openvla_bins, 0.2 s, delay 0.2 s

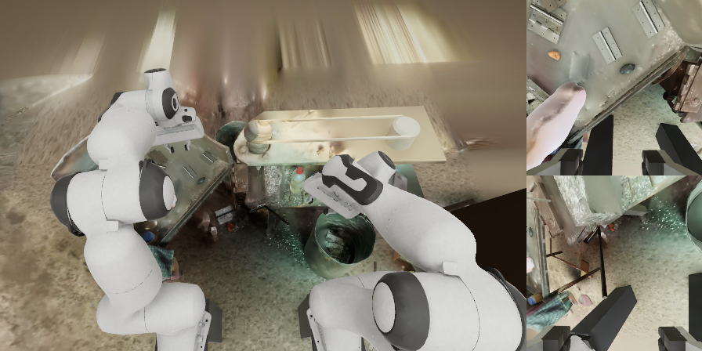R 187 103 997, -54 52 66, 81 54 24, 59. L -306 -98 1075, 8 78 61, 98 -19 11, 41. Camera 1143, 0 -50 -86

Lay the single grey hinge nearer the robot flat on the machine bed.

123 134 135 122 119 145 190 125 132 149 125 124 120 115
